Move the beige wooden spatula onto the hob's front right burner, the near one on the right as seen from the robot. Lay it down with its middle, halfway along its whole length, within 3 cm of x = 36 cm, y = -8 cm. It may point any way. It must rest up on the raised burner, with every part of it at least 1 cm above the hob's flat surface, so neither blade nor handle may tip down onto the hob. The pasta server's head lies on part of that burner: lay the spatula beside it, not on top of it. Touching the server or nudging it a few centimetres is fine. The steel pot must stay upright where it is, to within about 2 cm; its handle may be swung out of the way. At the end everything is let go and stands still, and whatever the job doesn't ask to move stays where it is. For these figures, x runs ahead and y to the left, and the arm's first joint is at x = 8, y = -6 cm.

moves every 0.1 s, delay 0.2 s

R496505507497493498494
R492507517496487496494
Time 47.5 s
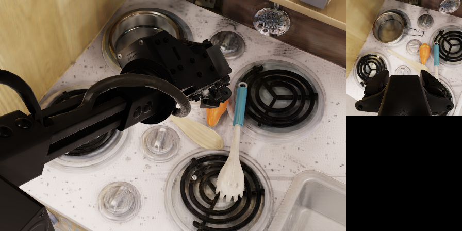C558 R503628340493586550402485511056

R489511519494484495491
R486512520495483495494
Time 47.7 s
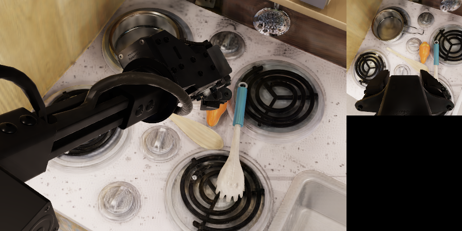C558 R503630341492588547401487507053

R487513519495483496491
R488514518494483496494
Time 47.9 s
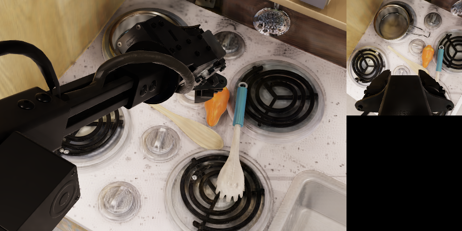C558 R502633344491591541400491497047

R490514517494483495491
R490515514494483495494
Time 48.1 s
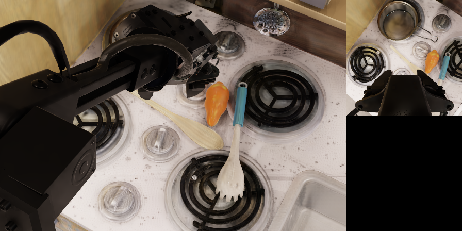C558 R500636347489593535401494486042

R491515512495483495491
R492515511495483495494
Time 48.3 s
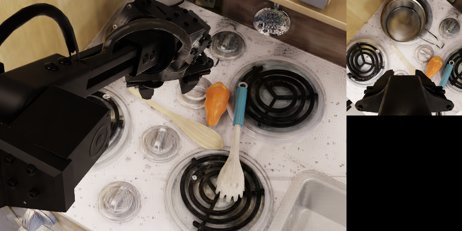C558 R499639349489595529403497474037

R493514509494483496500
R494513508495484496500
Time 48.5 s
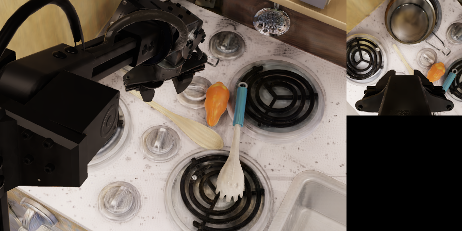C558 R498642351490597523407499463032

R495507507497490497500
R495506505497491498500
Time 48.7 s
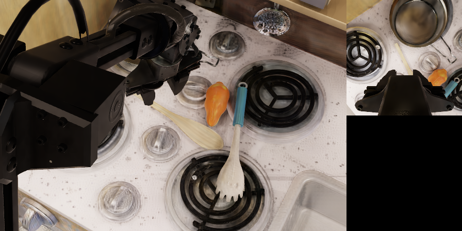C558 R498645352490598517412500452030

R496506506497489497500
R496506506497489497500
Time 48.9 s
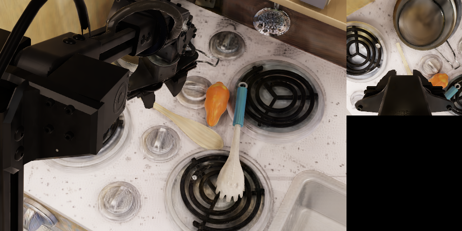C558 R497647352492599514416500446030

R496505504497488497500
R496505504496487497500
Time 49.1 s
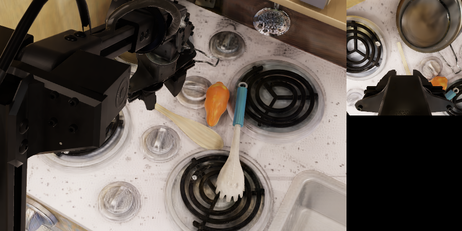C558 R497648352493599510420500440030

R495503504497490498500
R496503505497489497500
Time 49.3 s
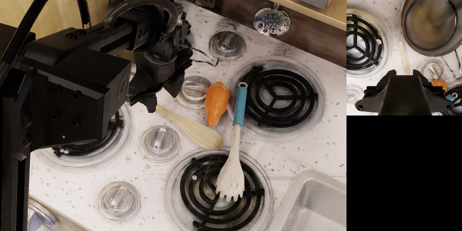C558 R497649352495600507424500435030

R497502504496485496500
R496501504498490498500
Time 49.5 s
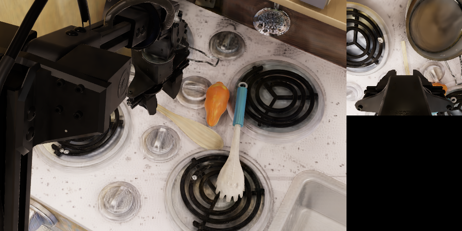C558 R497651352497600502430499428030

R495500504
R497498504
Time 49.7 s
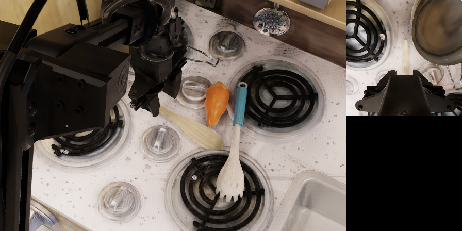C558 R497651352500600499437499422030

R498498504
R497498504
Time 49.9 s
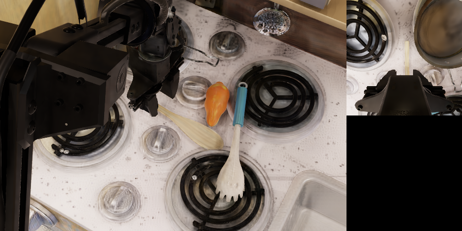C558 R497651352500600498438498421030

R497498504
R498499503
R498500502
hold
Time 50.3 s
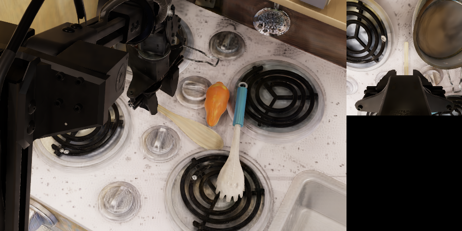C558 R497651353500600499439499421030

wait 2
R498503501
R498505502
R498505501
R499506501
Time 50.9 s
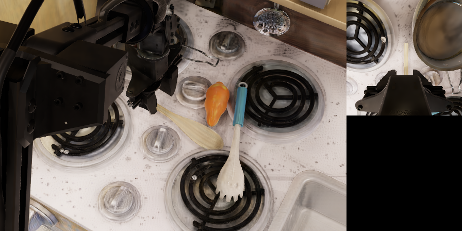C558 R496652353500600498439499420030

R500506502
R501506501
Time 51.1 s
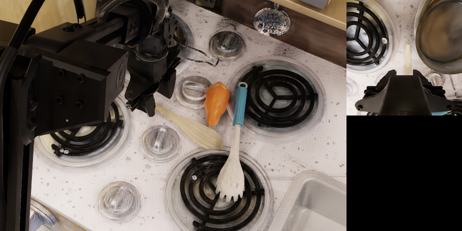C558 R496653353500600497440498420030

R500507501
R500508501
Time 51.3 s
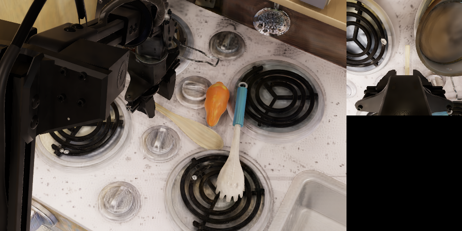C558 R496654353500600498440498420030

R500507500
R500508500
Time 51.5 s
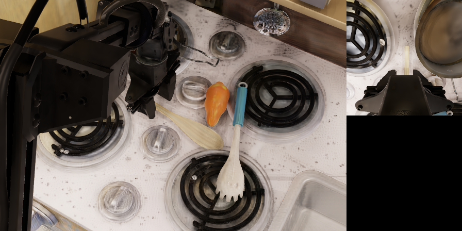C558 R496655353500600498440498420030

R500507501
R500507500
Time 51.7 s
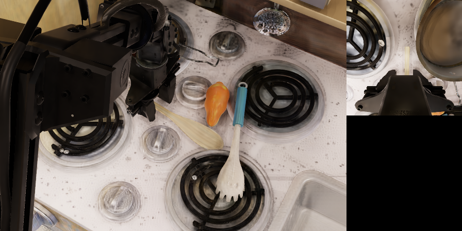C558 R496656353500600498440498420030

R500506500
R500509500
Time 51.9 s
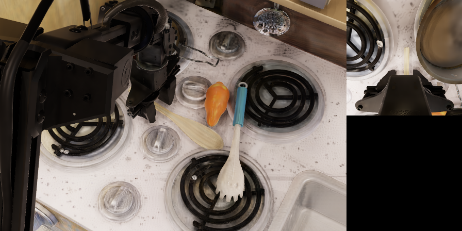C558 R496657353500600498440498420030

R500510500
R500500500
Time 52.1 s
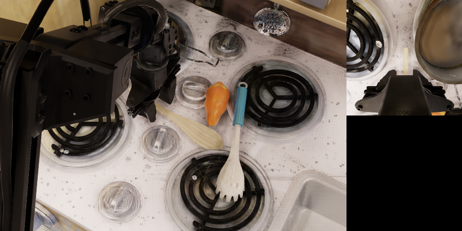C558 R496657354500600499440499420030

R500500500
R500503499
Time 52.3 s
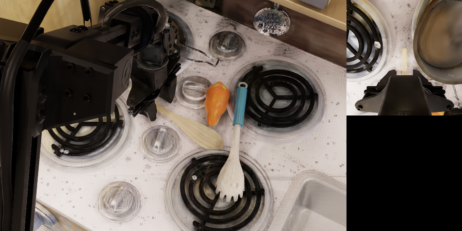C558 R496657354500600500440500420030

R499503499
R500505499500500500471
R499507499500500500471
R499508499500500500485
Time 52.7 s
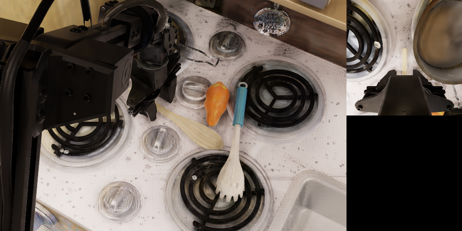C558 R496657354500600500440500420023

R500507499500500500494
R500507499500501500494
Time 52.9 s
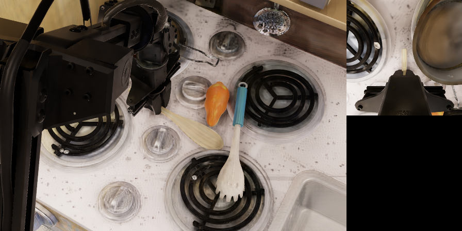C558 R496657355500600500440500420008

R500507499500500500494
R500500500
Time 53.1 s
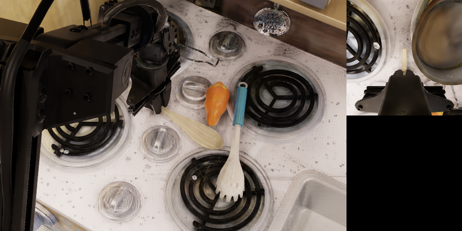C558 R496657355501600500440501420008

R500494499
R500491499499501500494
R500486500500502499494
R500479498499505497494
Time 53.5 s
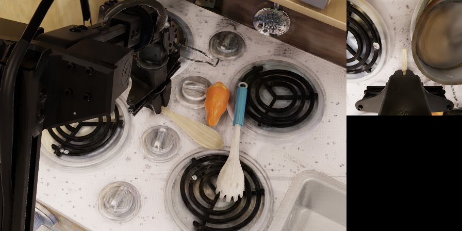C558 R496657355501600501440501420008

R501471495498508496494
R502480497500505497494
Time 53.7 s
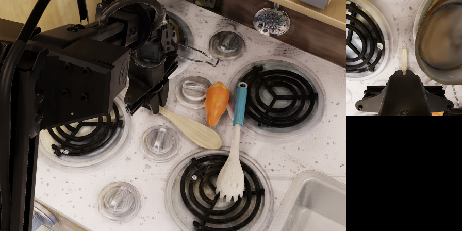C558 R495655354501600498439499421008

R501492501
R501498500
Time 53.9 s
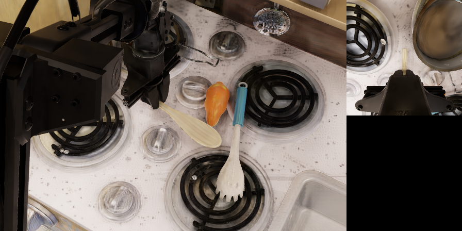C558 R496650353503600496435499424008

hold
hold
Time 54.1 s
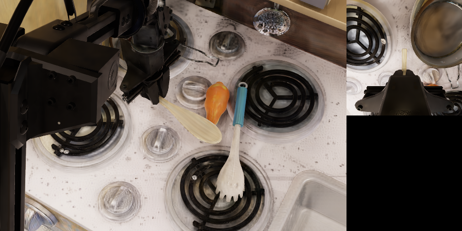C558 R496649353504600497435500424008

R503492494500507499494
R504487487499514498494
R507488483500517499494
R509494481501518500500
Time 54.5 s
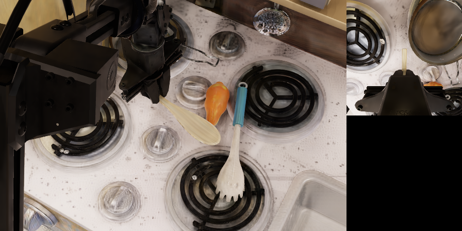C558 R496649353504600497432501427008

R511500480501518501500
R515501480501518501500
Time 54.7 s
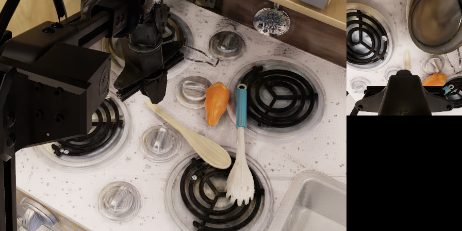C558 R496646349505600496423501437000

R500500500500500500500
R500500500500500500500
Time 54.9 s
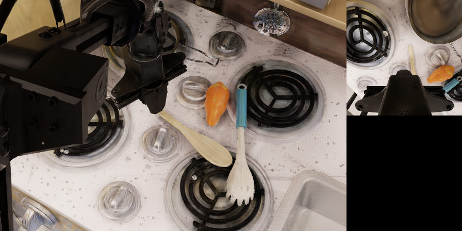C558 R497646346505600495417501445000

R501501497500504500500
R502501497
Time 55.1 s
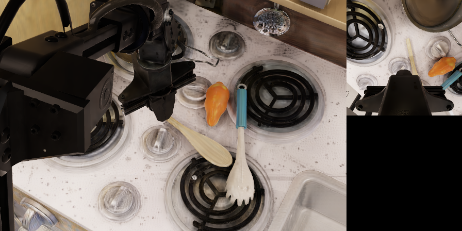C558 R498646344505600495415501448000

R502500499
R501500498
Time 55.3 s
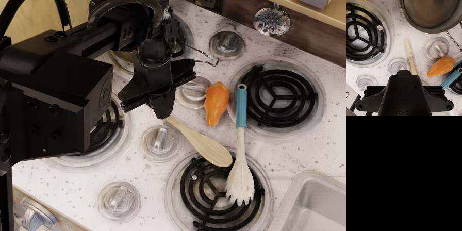C558 R498645345505600495414502449000

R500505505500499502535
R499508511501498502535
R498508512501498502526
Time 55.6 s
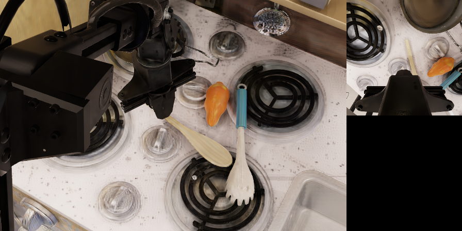C558 R498646345505600495414502449005

R499506511501498502507
R499505510
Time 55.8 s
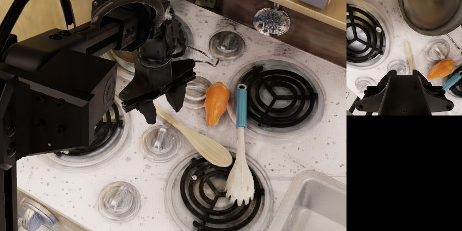C558 R498647346504600495414501448029

R498505508500498501500
R498505507501497502500
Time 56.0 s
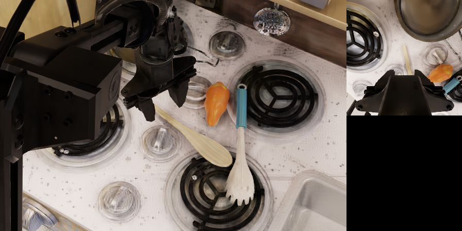C558 R499648348503600496415500447035

R498506505502496502500
R498507505502495502500
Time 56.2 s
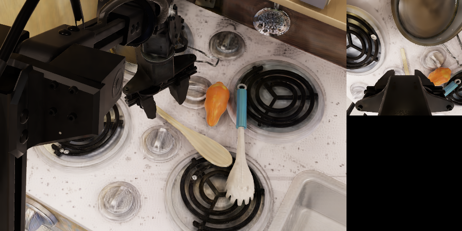C558 R499649349503600496416500446035

R499506505502496502500
R500503503
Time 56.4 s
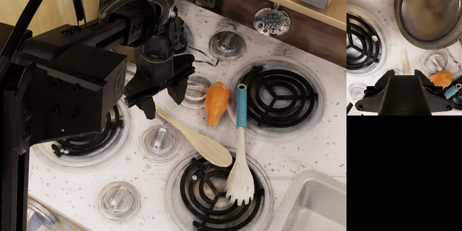C558 R498650350502600496417499444035

R500501502
R500500502
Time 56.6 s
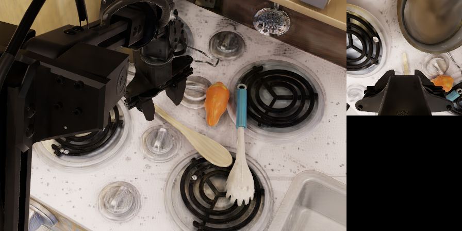C558 R498651350500600497419498441035

R501500502
R500500502
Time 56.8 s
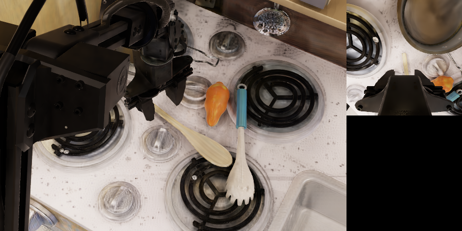C558 R498651350500600497419498441035

hold
R501500502
hold
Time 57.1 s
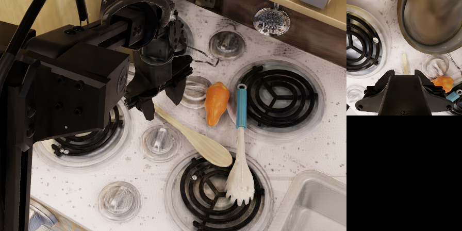C558 R498651351500600497419498441035

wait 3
R501502501
R501505502
R499506502
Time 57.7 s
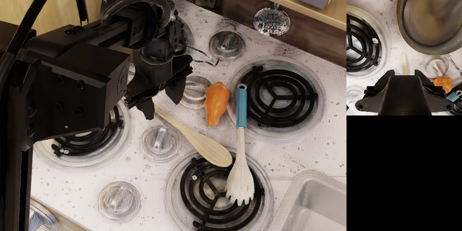C558 R498652351500600498419499441035

R499507501
R500507500
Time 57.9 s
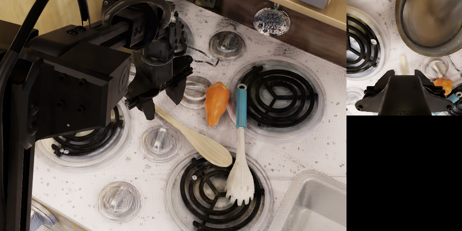C558 R498653351500600498419499441035

R500505499
R500506499
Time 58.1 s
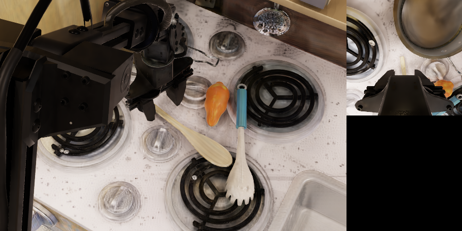C558 R498653352500600498419499441035

R500507499
R499506499
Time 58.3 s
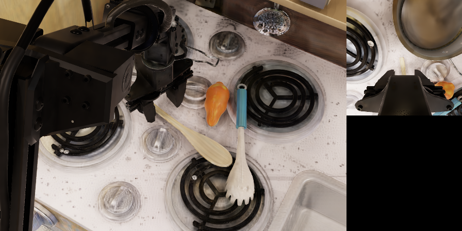C558 R498655352500600498419499441035

R499507498
R499507499
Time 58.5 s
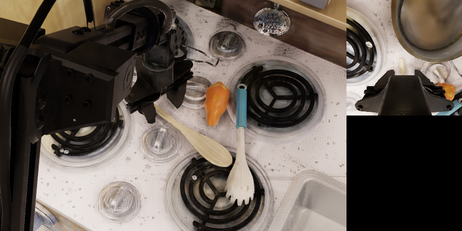C558 R498656352500600499419499441035

R500506498
R499507498
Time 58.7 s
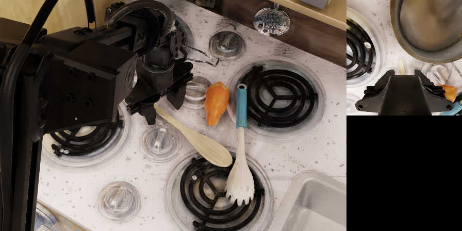C558 R498657352500600499419499441035

R499508498
R500500500
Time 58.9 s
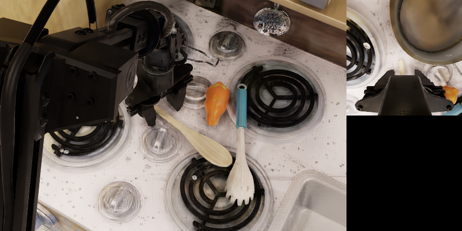C558 R498657352500600499419499441035

R500500500500500500500
R499503498
